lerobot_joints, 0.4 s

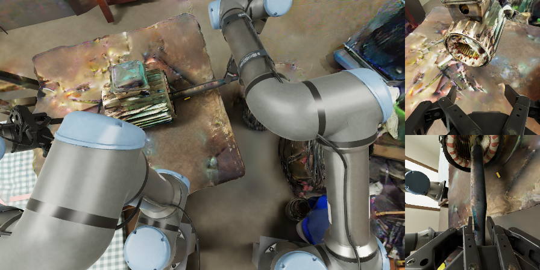R joints -68 -140 -57 -117 126 -85, 571 59 102, -74 33 -59, 66 16 -73, 29. L joints -5 -93 -113 -93 60 137, 293 515 172, 46 -46 -77, -71 -71 0, 87. Camera 76 2 975, 31 12 -94, 15 -99 -8
{"right_j1.pos": -68.3, "right_j2.pos": -139.9, "right_j3.pos": -57.0, "right_j4.pos": -116.8, "right_j5.pos": 125.6, "right_j6.pos": -84.5, "right_grip.pos": 33, "left_j1.pos": -5.4, "left_j2.pos": -92.5, "left_j3.pos": -113.3, "left_j4.pos": -92.6, "left_j5.pos": 60.3, "left_j6.pos": 136.6, "left_grip.pos": 100}

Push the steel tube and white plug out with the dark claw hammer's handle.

{"right_j1.pos": -66.3, "right_j2.pos": -139.4, "right_j3.pos": -58.9, "right_j4.pos": -114.3, "right_j5.pos": 126.9, "right_j6.pos": -82.8, "right_grip.pos": 0, "left_j1.pos": -5.4, "left_j2.pos": -92.5, "left_j3.pos": -113.3, "left_j4.pos": -92.6, "left_j5.pos": 60.3, "left_j6.pos": 136.6, "left_grip.pos": 100}
